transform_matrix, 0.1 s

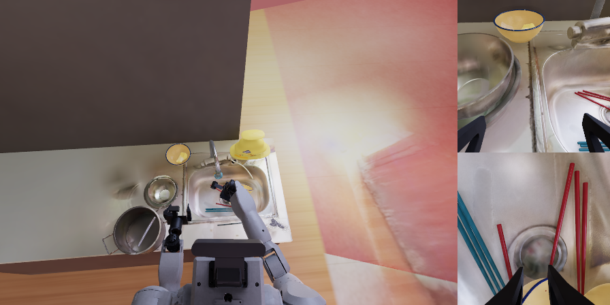R 567 21 85, 14 26 -96, 93 -36 4, 23. L 441 253 253, 93 2 -37, 2 -100 1, 89. Camera 60 8 1496, 49 -1 -87, 1 -100 1
right matrix: 0.330 0.934 0.140 0.567 0.899 -0.356 0.256 0.021 0.289 0.041 -0.956 0.085; gripper: 0.023
left matrix: 0.368 0.023 0.930 0.441 0.014 -1.000 0.019 0.253 0.930 0.006 -0.368 0.253; gripper: 0.089

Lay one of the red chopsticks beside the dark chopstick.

right matrix: 0.385 0.911 0.144 0.590 0.878 -0.410 0.247 0.028 0.285 0.031 -0.958 0.076; gripper: 0.024
left matrix: 0.368 0.022 0.929 0.441 0.013 -1.000 0.019 0.253 0.930 0.005 -0.368 0.253
